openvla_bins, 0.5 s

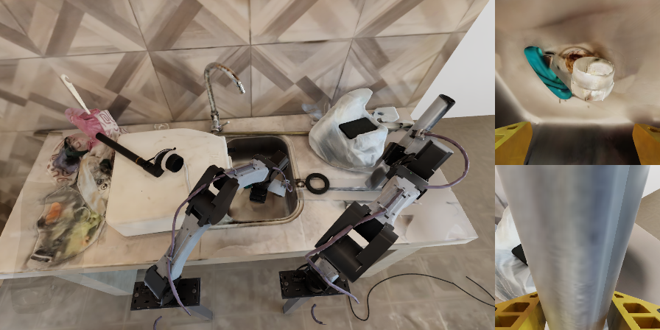R 474 -42 814, 31 -43 85, 90 43 -11, 42. L 47 94 1080, -9 31 95, -21 92 -32, 78. Camera 908, -3 -55 -83

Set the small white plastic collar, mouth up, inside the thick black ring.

128 128 128 128 128 128 0 130 140 147 129 129 136 212
